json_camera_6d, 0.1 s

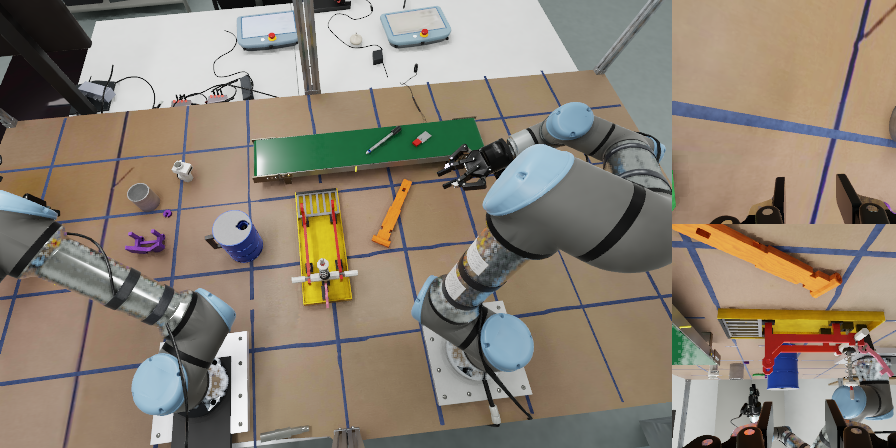R 299 -124 935, -87 39 31, 24 88 -42, 38. L -881 -23 1052, 51 19 84, 76 -56 -34, 37. Camera 1019, -2 -42 -91
{"right": {"position": [0.299, -0.124, 0.935], "rotation": [0.434, 0.290, 0.853, 0.239, 0.875, -0.420], "gripper": 0.038}, "left": {"position": [-0.881, -0.023, 1.052], "rotation": [-0.404, -0.810, 0.425, 0.759, -0.556, -0.339], "gripper": 0.037}}

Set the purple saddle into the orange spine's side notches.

{"right": {"position": [0.299, -0.124, 0.935], "rotation": [0.434, 0.290, 0.853, 0.239, 0.875, -0.420], "gripper": 0.038}, "left": {"position": [-0.894, -0.015, 1.050], "rotation": [-0.515, -0.719, 0.466, 0.676, -0.675, -0.295], "gripper": 0.038}}
